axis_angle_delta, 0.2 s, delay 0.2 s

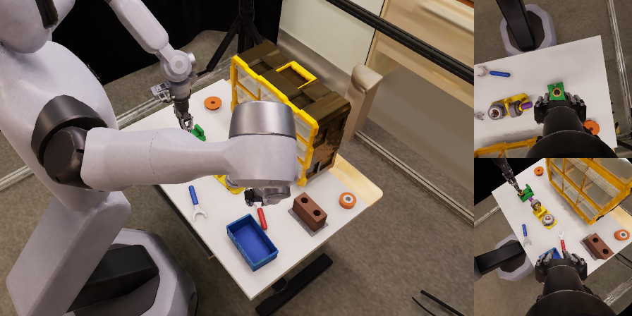R 368 -263 134, 12 30 -95, 83 -55 -7, 31. L 388 163 62, -2 0 -100, 18 98 0, 47. Camera -55 -728 1128, 38 50 -78, 79 -61 0

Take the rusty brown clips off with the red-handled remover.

right position: 2.9 -0.2 -4.8; rotation: 0.59 0.09 0.80 5.9; gripper: 3.2
left position: 0.1 -0.6 4.9; rotation: 0.06 -0.92 0.39 1.6; gripper: 2.1
